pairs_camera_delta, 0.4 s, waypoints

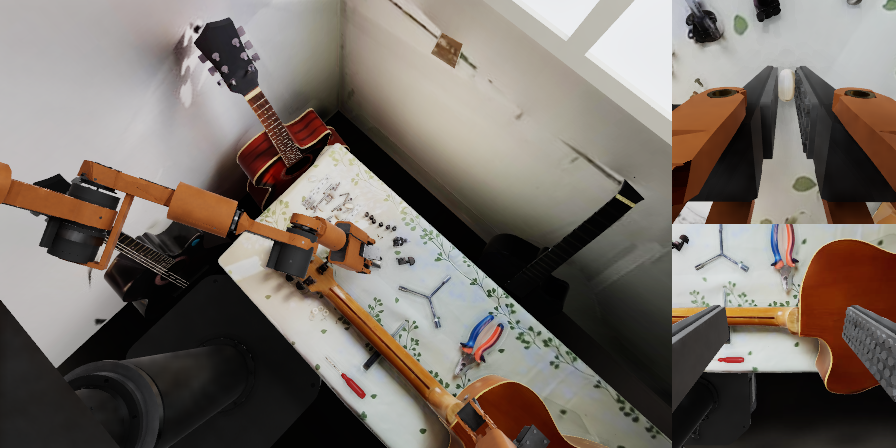R 230 297 615, 16 5 99, 71 69 -15, 72. L 91 87 962, 43 27 86, -18 96 -22, 10. Camera 979, 0 -24 -97

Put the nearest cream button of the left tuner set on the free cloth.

R: rotation rx=+0.1 ry=+0.1 rz=+0.0 | L: position x=+0 y=+1 z=+4 rotation rx=-0.1 ry=+0.1 rz=-0.1 grip=-6
